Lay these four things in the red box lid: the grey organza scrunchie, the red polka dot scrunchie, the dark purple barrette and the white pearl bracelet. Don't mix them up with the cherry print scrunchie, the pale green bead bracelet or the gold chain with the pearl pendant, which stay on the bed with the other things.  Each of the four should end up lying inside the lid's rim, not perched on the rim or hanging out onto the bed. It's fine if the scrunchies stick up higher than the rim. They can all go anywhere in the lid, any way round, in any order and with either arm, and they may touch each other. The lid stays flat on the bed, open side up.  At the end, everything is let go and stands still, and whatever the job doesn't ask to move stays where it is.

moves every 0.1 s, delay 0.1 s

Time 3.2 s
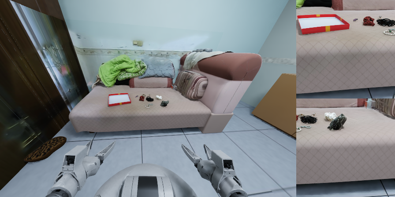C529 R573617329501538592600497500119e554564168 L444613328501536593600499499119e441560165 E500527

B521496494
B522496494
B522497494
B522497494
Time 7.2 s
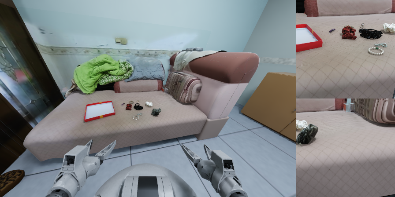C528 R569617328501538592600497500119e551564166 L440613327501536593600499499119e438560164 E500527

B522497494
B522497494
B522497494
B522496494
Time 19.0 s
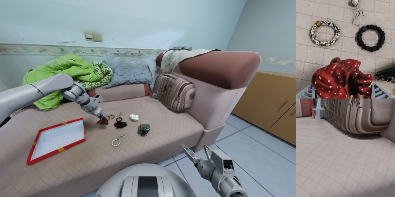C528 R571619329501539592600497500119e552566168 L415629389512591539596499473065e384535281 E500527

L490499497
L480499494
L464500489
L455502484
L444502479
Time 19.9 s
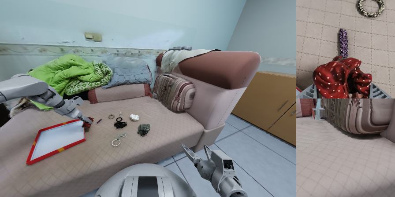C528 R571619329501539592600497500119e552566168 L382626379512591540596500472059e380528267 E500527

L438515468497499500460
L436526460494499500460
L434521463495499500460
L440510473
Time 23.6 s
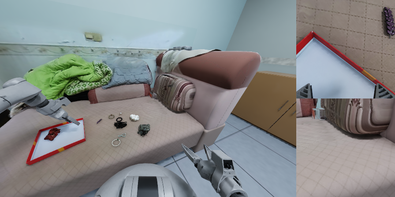C528 R571619329501539592600497500119e552566168 L364630378510593534596500473073e381540273 E500527

L555496535499500500489
L552495534500500500492
L540504526
L529514518
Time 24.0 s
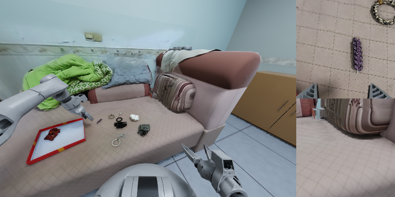C528 R571619329501539592600497500119e552566168 L384630390509594533596500473060e386544284 E500527

L515518508
L507516503
L503510500
L502504499
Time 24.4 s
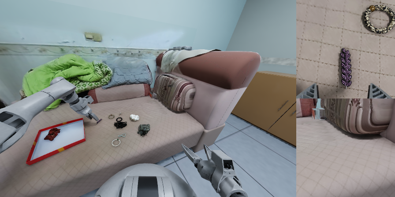C528 R571619329501539592600497500119e552566168 L389636393509594533596500473060e389546288 E500527

hold
hold
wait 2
L503504509
L505509517
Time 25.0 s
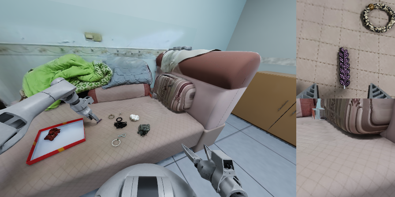C528 R571619329501539592600497500119e552566168 L390637394509594533596500473060e390547289 E500527

L507512522
L508512524
L506513518
L504512512
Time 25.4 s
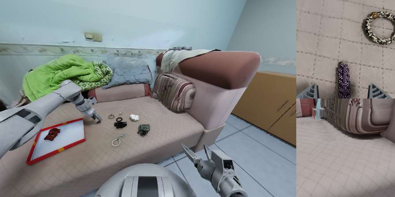C528 R571619329501539592600497500119e552566168 L392642401510594533596499473060e394548295 E500527

L501510505
L500508502
L499506500499500500493e502497503
L498506499499500500493e501496503
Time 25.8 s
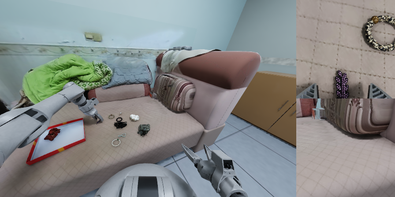C528 R571619329501539592600497500119e552566168 L393646403510594533596499473058e397548298 E500527

L499500502500500500460
L498499501501500501460
L499499500500500501468
L499501499500500500486
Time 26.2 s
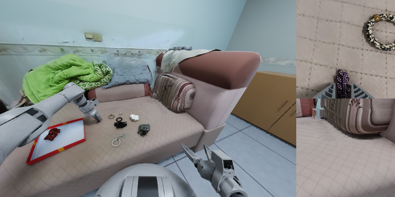C528 R571619329501539592600497500119e552566168 L393647403510594533596500473015e397548298 E500527

L499501498499500500487
L500500499500500500487
L498490499
L497481499
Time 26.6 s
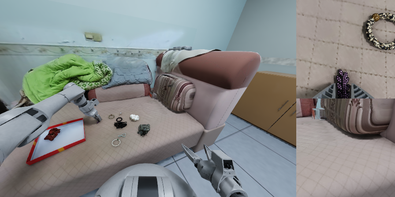C528 R571619329501539592600497500119e552566168 L393646403510594533596500473015e397547298 E500527

L496471498
L496465498
L494470499
L495478499
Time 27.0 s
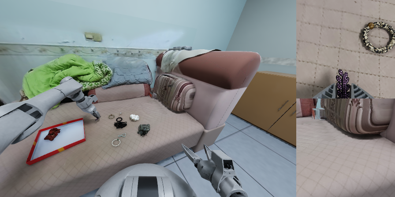C528 R571619329501539592600497500119e552566168 L392636403510594533596499472015e395543297 E500527

L497489499
L498495499
L498499499
L498500499
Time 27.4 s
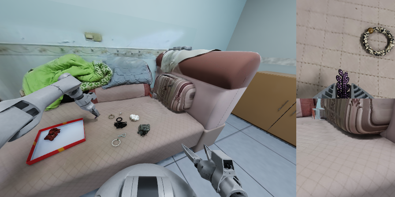C528 R571619329501539592600497500119e552566168 L392632403510594533596500473015e394541297 E500527

L498500499
L498500499
L498500499
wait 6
L499491499
L498481498
L483479492500499500490
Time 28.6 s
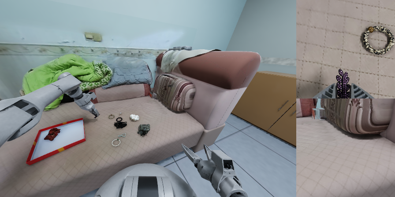C528 R571619329501539592600497500119e552566168 L391630402510594533596500473015e394539296 E500527

L470481486500498500490
L454489479500497500490
L447494476501497500490
L443499473500496501490
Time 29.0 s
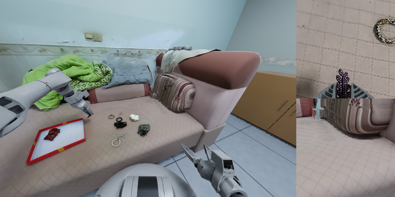C528 R571619329501539592600497500119e552566168 L379624396509594533597499475015e390535292 E500527

L446502472500496500490
L454508476500497500490
L462513480
L474521485500499500490
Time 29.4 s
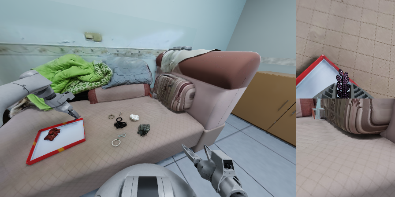C528 R571619329501539592600497500119e552566168 L359626386507594533598500479014e386534285 E500527

L479528487
L485532491
L489532494500499500490
L496526498
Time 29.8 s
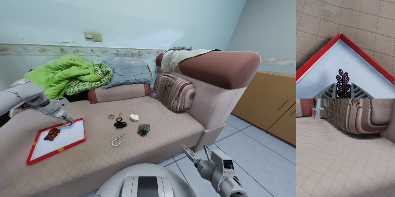C528 R571619329501539592600497500119e552566168 L351636382507594533598500480014e385536284 E500527

L499520499
L501510501500500499524
L502504501500500499524
L502500502501500500520
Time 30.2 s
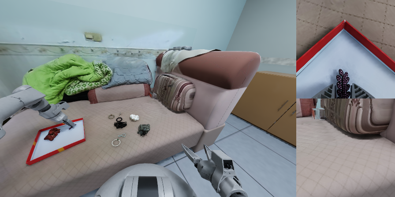C528 R571619329501539592600497500119e552566168 L350643381507594533598499481025e386539285 E500527

L502500502
hold
hold
hold
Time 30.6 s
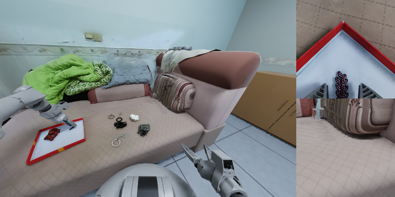C528 R571619329501539592600497500119e552566168 L350643381507594533598500481036e386539284 E500527

hold
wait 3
L500490498
L500481496
L509473491498500500500
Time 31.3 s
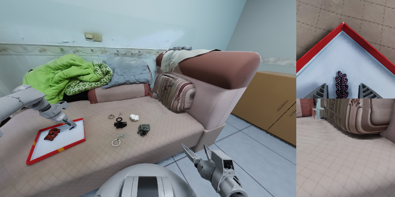C528 R571619329501539592600497500119e552566168 L350641381506594533598500481036e385539283 E500527

L519469488
L535478484497501500509
L544492477494500502509
L545500478494500502509
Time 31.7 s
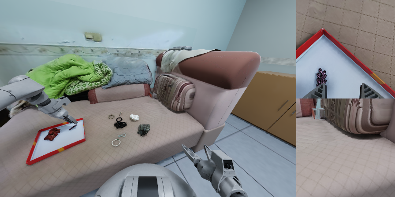C528 R571619329501539592600497500119e552566168 L361631376507595531598499481042e382534277 E500527

L540503480495501501506
L534505482495501501507
L525493491498500502505
L526480501501499502507
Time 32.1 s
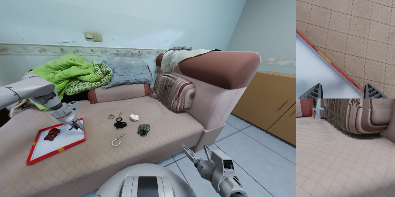C528 R571619329501539592600497500119e552566168 L378636366506598521598498480051e381530274 E500527

L532483498500500502505
L537482499500500502507
L540484498499500502506
L543487496499501502509
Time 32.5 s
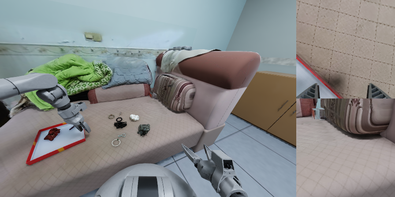C528 R571619329501539592600497500119e552566168 L393634361504599516598499481059e382522276 E500527

L546492492498501501506
L550497487496501501509
L554498485495501502507
L557497486496501502510
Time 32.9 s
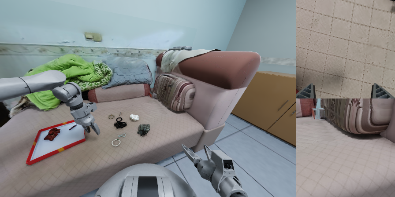C528 R571619329501539592600497500119e552566168 L412632355503599510598499481069e384520280 E500527

L558497486496501502508
L555497486496501502510e517483525
L553498486496501502507e523474527
L543496496499501501506
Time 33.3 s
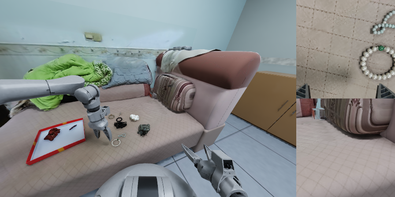C528 R571619329501539592600497500119e552566168 L435633345501600501598499480081e389517289 E500527

L534500500500501501500
L519509497
L509513498e511493510
L503510499e507493505
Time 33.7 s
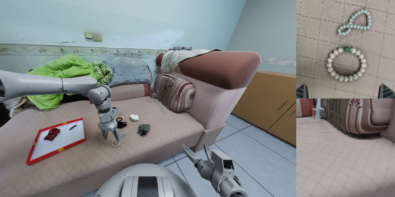C528 R571619329501539592600497500119e552566168 L446635343500600499598499480085e395512295 E500527

L502499506
L501498505
L500499503
L500499503
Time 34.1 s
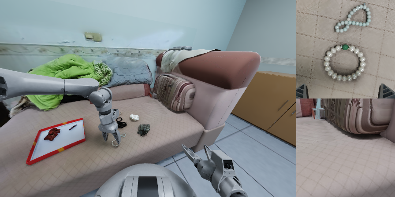C528 R571619329501539592600497500119e552566168 L446636343500600499598500479085e396511297 E500527

L500499503
L500500503
L500500503
L500500502
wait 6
L502506505
L503513510
L504518510
